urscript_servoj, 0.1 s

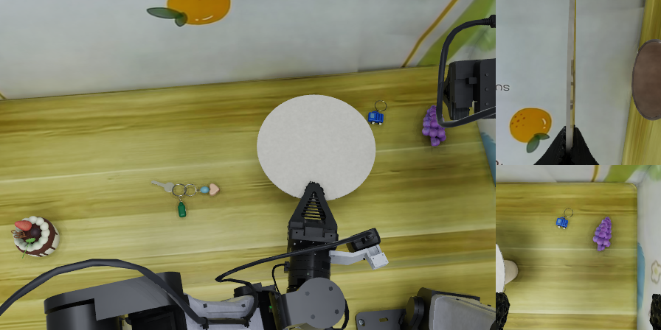R joints -13 77 98 -83 -6 -11, 277 -274 301, 48 0 -88, -1 -100 -1, 94. L joints -83 93 27 63 -72 84, 201 -63 167, 98 -19 -4, -4 -4 -100, 3. Camera -10 52 834, 36 -3 -93, -8 -100 0
servoj([-0.2251, 1.3360, 1.7136, -1.4554, -0.1029, -0.1969]) # right
rq_move(0) # right
servoj([-1.4410, 1.6274, 0.4764, 1.0928, -1.2565, 1.4733]) # left
rq_move(246) # left

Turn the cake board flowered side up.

servoj([-1.3841, 1.4289, 0.4204, 0.8515, -1.2241, 1.4476]) # left
rq_move(255) # left
